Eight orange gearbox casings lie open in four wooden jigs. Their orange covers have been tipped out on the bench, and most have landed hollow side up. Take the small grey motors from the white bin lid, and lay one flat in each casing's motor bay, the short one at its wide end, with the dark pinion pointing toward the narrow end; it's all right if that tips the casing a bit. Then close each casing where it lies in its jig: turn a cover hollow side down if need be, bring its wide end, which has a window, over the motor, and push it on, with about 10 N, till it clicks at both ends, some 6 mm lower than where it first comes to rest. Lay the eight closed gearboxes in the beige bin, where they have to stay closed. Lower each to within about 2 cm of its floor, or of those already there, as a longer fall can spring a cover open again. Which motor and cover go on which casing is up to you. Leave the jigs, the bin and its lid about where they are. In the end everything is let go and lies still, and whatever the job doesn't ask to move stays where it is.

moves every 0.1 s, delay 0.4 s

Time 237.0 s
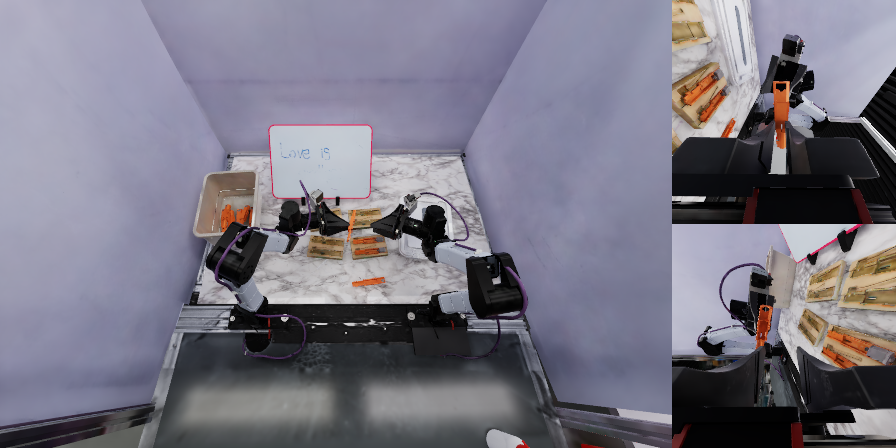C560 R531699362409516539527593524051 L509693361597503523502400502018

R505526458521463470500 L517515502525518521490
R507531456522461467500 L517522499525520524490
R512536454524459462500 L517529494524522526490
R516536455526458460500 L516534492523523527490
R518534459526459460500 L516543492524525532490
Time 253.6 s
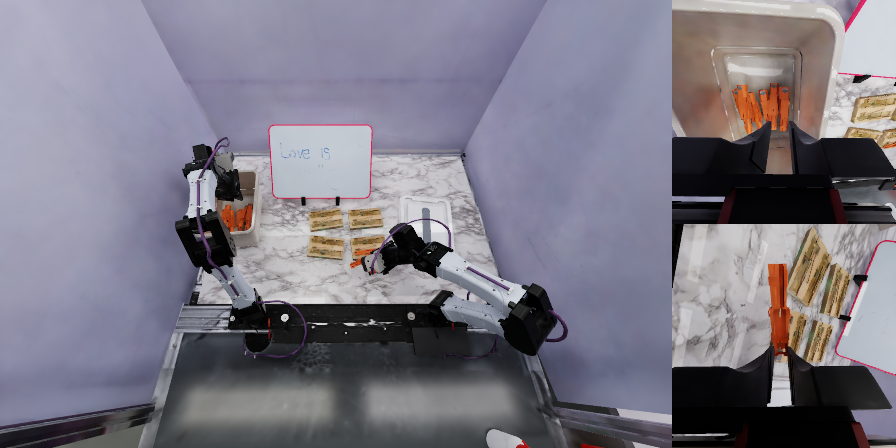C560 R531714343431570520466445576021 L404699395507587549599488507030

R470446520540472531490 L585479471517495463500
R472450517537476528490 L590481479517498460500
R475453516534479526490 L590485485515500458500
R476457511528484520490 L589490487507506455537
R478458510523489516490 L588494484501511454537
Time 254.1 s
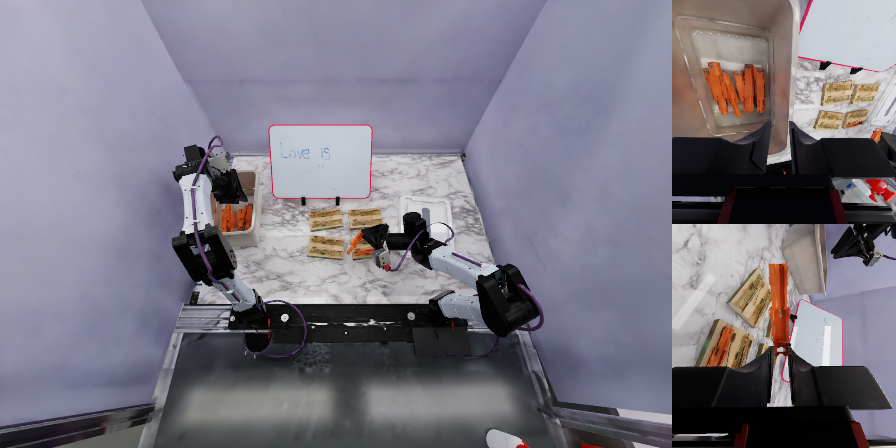C560 R521705358406530513476410537022 L418691383525582551593466509030

R484460507518493511490 L586493483497516454527
R489469504513496508490 L584494479495519454500
R493480501508498504490 L575491478495519458500
R495487501504499503490 L566488480496518462500
R496490502503499502490 L553486484497516467500
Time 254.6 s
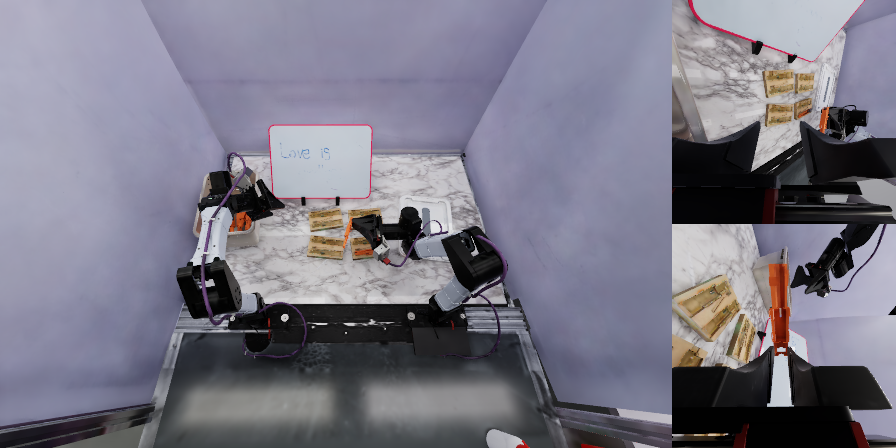C560 R512698364400506499494401510022 L451691375560557556569427502066

R496490502503499502490 L545488486497514471500
R497491502503499502490 L541490485497513474500
R497492502 L540490484498512477500
R498495501 L540489483499511479500
R499498500 L539488484500510481500
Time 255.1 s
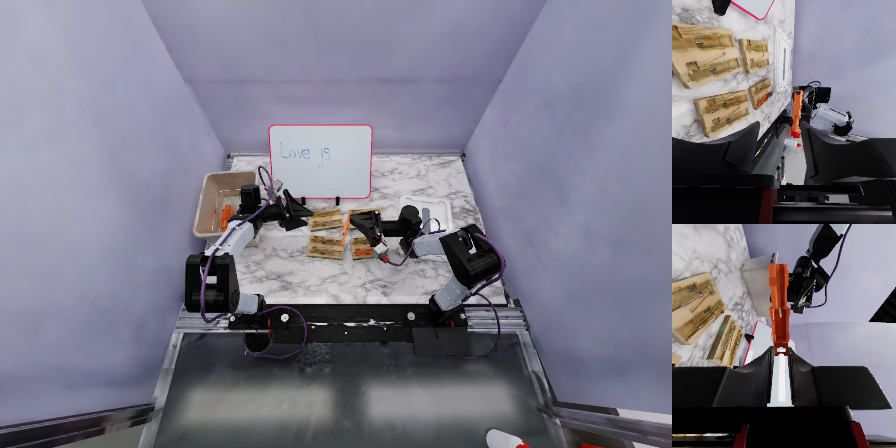C560 R511694364400502497498400503022 L477693368588529538531405499066

L533487485501506486500
L527488488502503491500
L518489491502499494500
L512493496501497496500
L508498498500496498500
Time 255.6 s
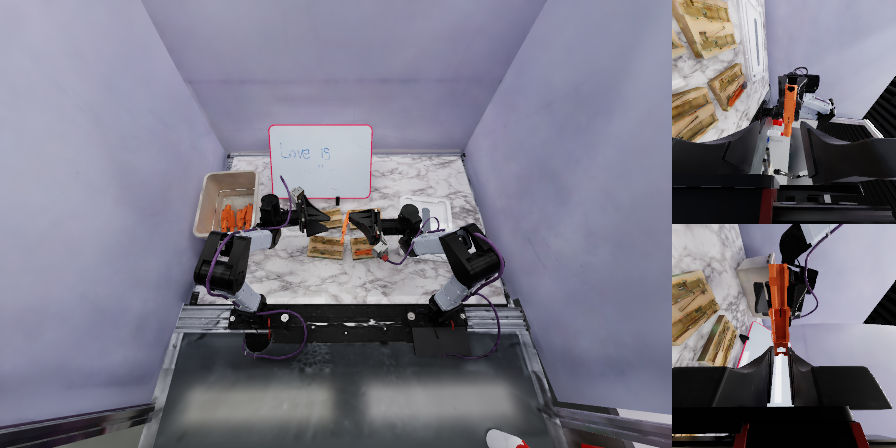C560 R510692365400501496499400500022 L494695363597508523508400502066

L506502499499496499500
L505503498498497499500
L504504498498497499500
L503504498498497499500
L502504499498497500500
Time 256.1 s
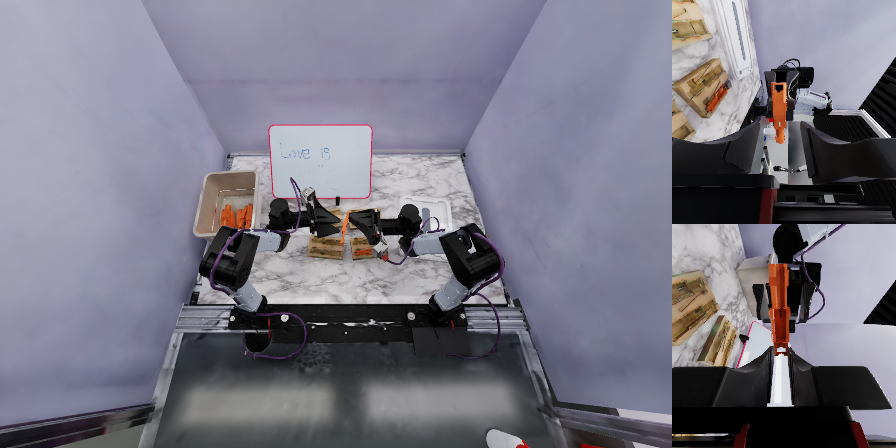C560 R510692365400501496499400500022 L501691360598502519502400499066

L500505499498497500500
L499506499497497500500
L498506499497497500500
L498506499497498500500
L498506499497498500500
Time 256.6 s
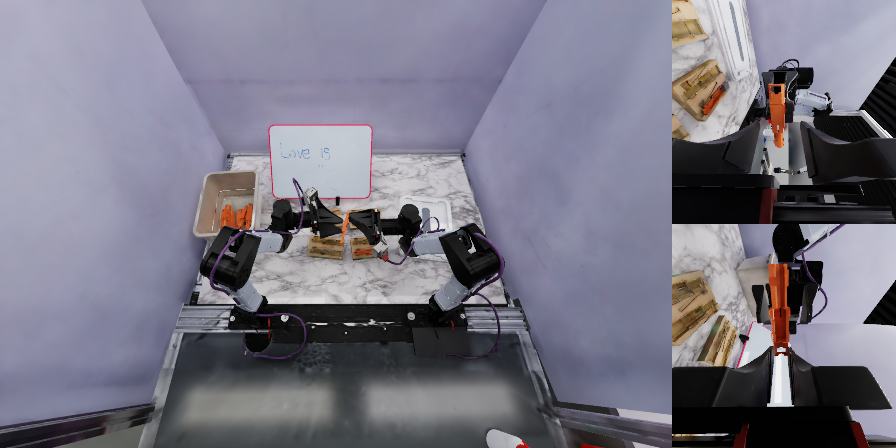C560 R510692365400501496499400500022 L503690360598501520501400498066

L499504499
L499502500
hold
hold
hold
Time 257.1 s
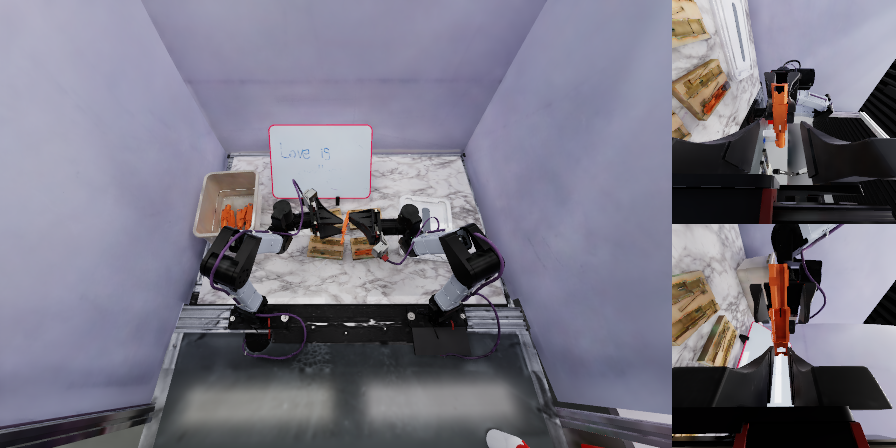C560 R510692365400501496499400500022 L503691360598502521502400499066

hold
hold
hold
L501500498502499500500
L502499497503498500500
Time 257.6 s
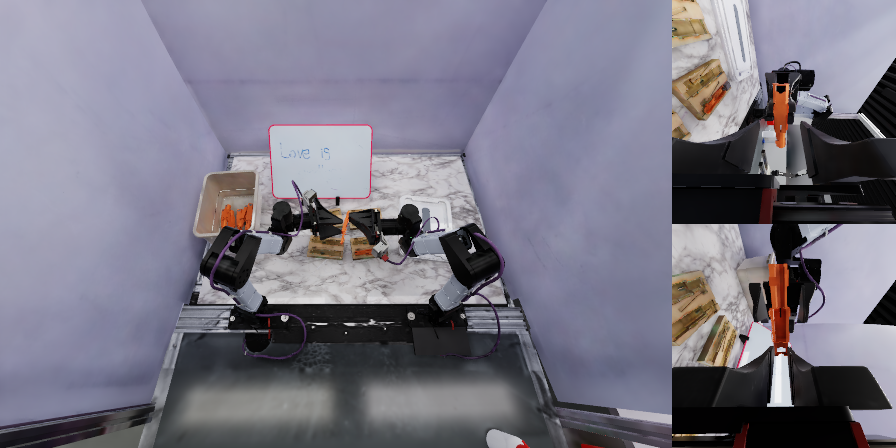C560 R510692365400501496499400500022 L503692360597501522501400500066

L502499497503498500470
L501497498504499500470
L500495500504499499470
L500494500504499499491
L500495500504500499477
L500495499503500500483
L500496499503500500474
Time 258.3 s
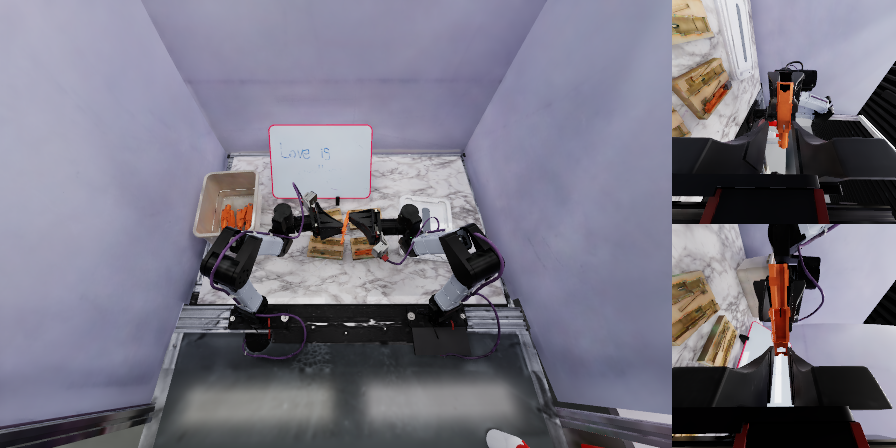C560 R510692365400501496499400500022 L504693359597502523502400502038

L500497499502500500482
R500499500500501500524 L500497499502500500483
R500499500500500500524 L500497499502500500483
R504500499500500500522 L495498500
R509500498 L489499502
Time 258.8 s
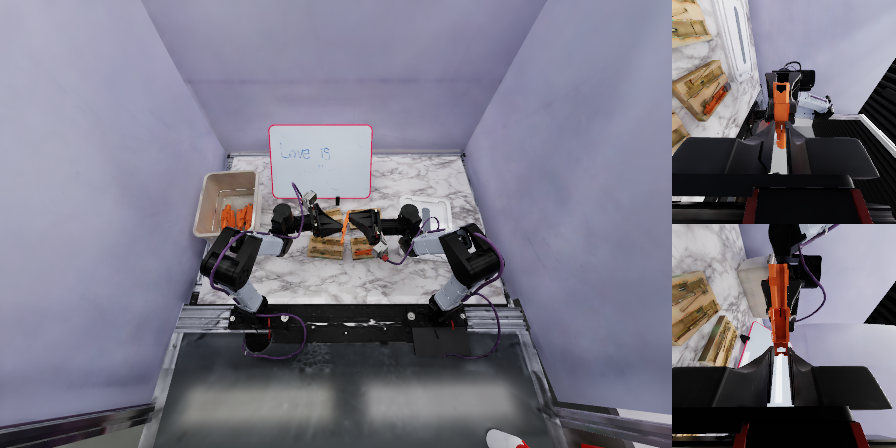C560 R510692365400501496499400501022 L504692359597501524501400500018

R520500496498503500500 L484502504
R530500493495505501500 L481503505
R542501492487514504507 L485503503
R547497492482520508507 L491502499
R550498495473529511506 L500505496502506504490
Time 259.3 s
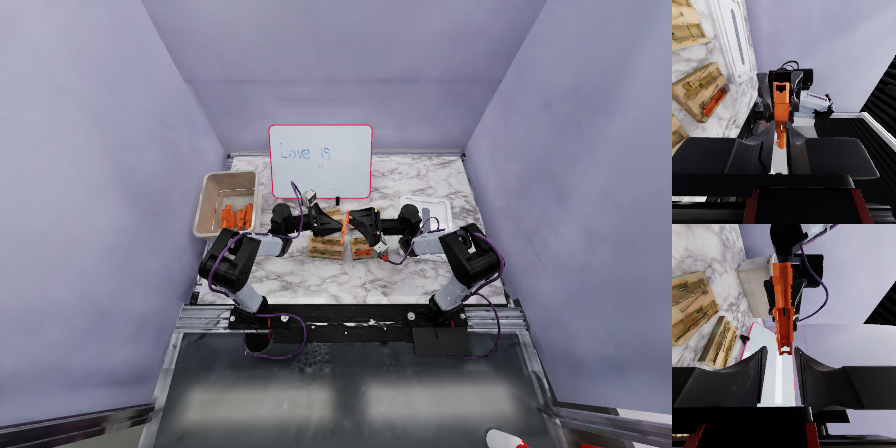C560 R510692365400501496499400501044 L503691359597500524501400496018

R553496501468537514500 L505508495506509508490
R554495506466542515500 L511512495512513513490
R555499510464544516500 L516512496517516517490
R555510513460544515500 L521516494520519520490
R555523514456543514500 L522521491520521523490
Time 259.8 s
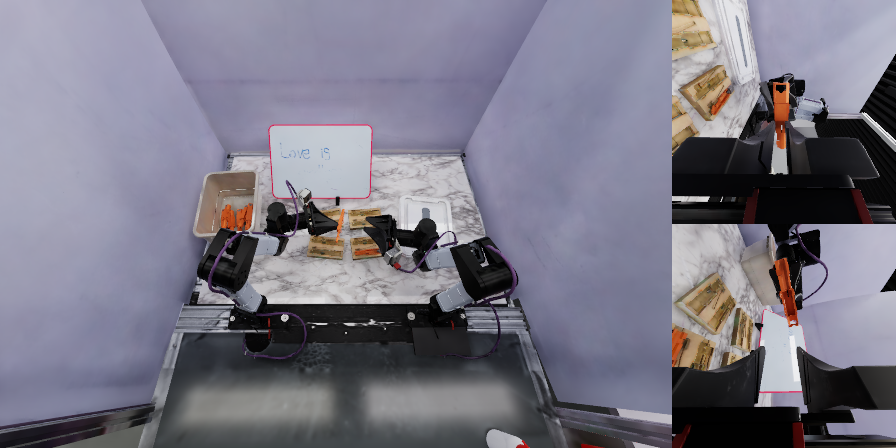C560 R525696361401499515505403522051 L500692360597501525503400495018

R556535512452542513500 L521527489521522525490
R557543510450542512500 L519532488521522527490
R561543509448544512500 L522541488524524532490
R564535507449547513500 L524549488527525538490
R568531503449549514500 L526552488531527542490
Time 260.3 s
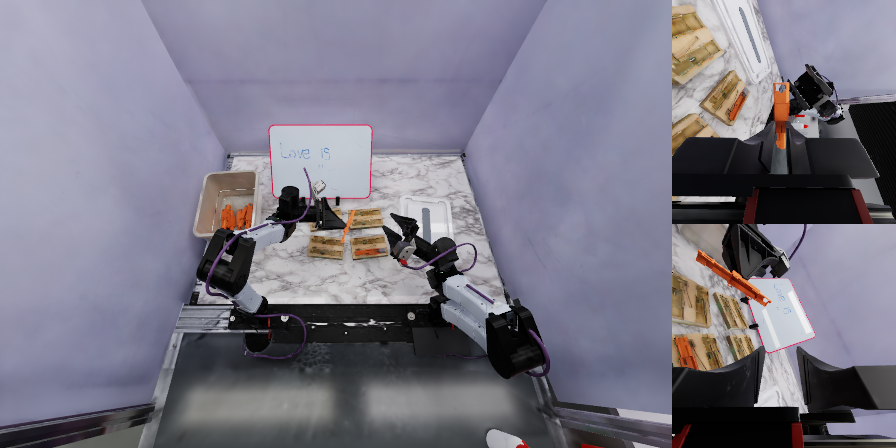C560 R541687360416492554534415540051 L506693361598514513517406471018

R570532498449551514500 L524552488534529544490
R571531494450551515500 L519552490536529545490
R568529491452550515500 L516552493537528546490
R566526488453549515500 L510551496534524542490
R562521485455548515500 L506548500531521538490
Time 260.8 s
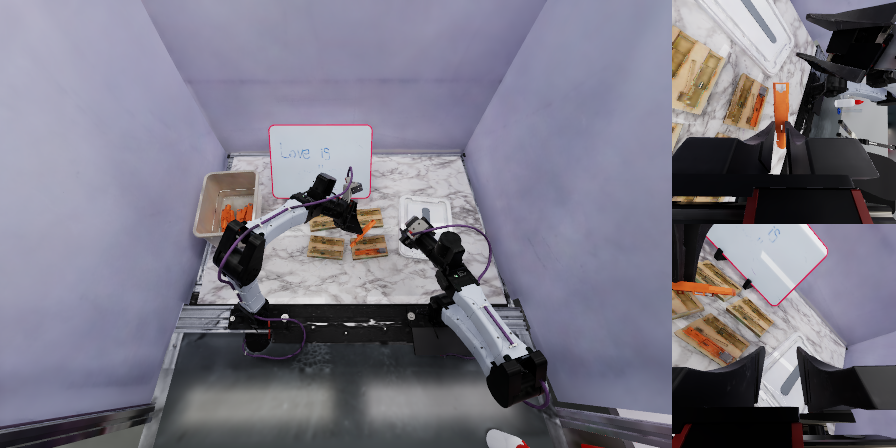C560 R561695364454524586572453551051 L522699358587549494530438427018

R556517484459545514500 L497546504521514529490
R552514483462543513500 L494542507514508521490
R539509483470534510500 L491535508507502513490
R530506484476527508500 L493529507503499508490
R516502486486516504500 L495524504501498505490
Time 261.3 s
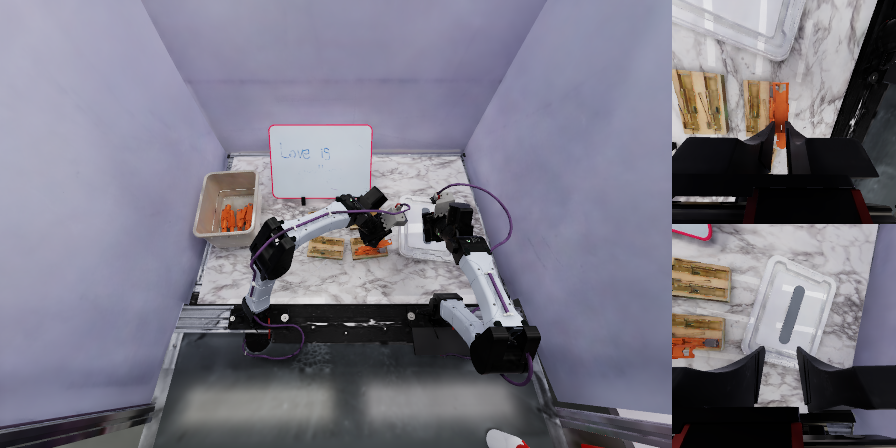C560 R586704364496570571598489516051 L535713352555584499515489402018

R508499490493509502500 L497522502499498504490
R504497494497505500500 L498518501498498503490
R505496497499504499500 L499516500497499503490
R506495499500503498500 L499516499497499503490
R506494501501503498500 L498516499497499503490
